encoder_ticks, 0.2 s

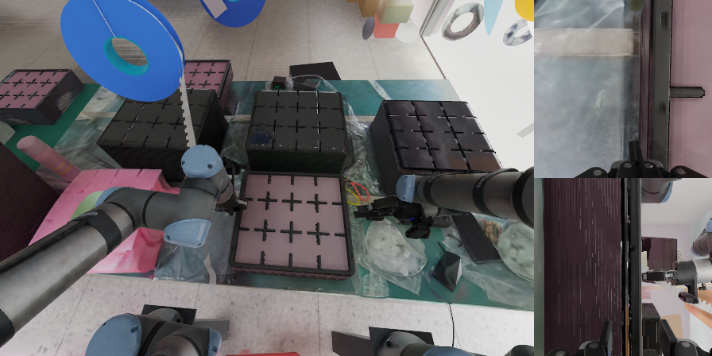R joints -95 -119 -119 -108 166 103, 385 -236 97, -14 99 -6, -1 5 100, 43. L joints -95 -80 -135 -50 91 -6, 356 171 108, 9 0 -100, 2 -100 0, 0. Camera 76 -1 764, 53 9 -84, 8 -100 -5
964,691,692,824,3942,3223,43,970,1141,509,1476,3078,1982,0

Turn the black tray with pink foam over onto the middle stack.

980,698,677,848,3958,3240,44,941,1129,521,1477,3081,1952,0
